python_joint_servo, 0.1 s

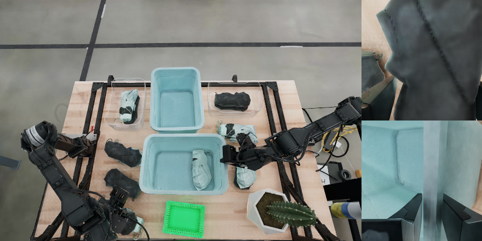R joints 25 70 51 -32 17 109, -88 -149 174, 3 68 -73, -2 -73 -68, 16. L joints -54 101 75 -59 -3 -27, -272 265 98, -5 -11 -99, -88 47 -1, 62. Camera -260 7 934, 41 1 -91, 0 -100 -1
right.servo_j([0.431, 1.214, 0.883, -0.563, 0.304, 1.909])
right.gripper.move(0.016)
left.servo_j([-0.946, 1.756, 1.304, -1.021, -0.055, -0.466])
left.gripper.move(0.062)

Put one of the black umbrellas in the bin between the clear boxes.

right.gripper.move(0.000)
left.servo_j([-0.930, 1.730, 1.333, -1.065, -0.055, -0.449])
left.gripper.move(0.021)
